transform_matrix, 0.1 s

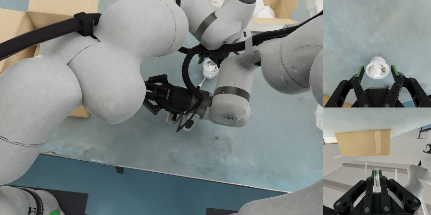R 380 61 157, 13 99 4, -99 13 0, 15. L 563 -193 36, -3 2 -100, -61 -79 0, 83. Camera 0 0 850, 42 -3 -91, 10 -99 8
right matrix: 0.004 -0.992 0.129 0.380 0.037 0.129 0.991 0.061 -0.999 0.001 0.037 0.157; gripper: 0.015
left matrix: 0.790 -0.613 -0.026 0.563 -0.613 -0.790 0.016 -0.193 -0.030 0.003 -1.000 0.036; gripper: 0.083

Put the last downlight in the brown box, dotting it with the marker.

right matrix: 0.004 -0.992 0.129 0.379 0.037 0.129 0.991 0.061 -0.999 0.001 0.037 0.157; gripper: 0.000
left matrix: 0.791 -0.612 -0.003 0.567 -0.612 -0.791 0.003 -0.196 -0.005 0.000 -1.000 0.035; gripper: 0.043
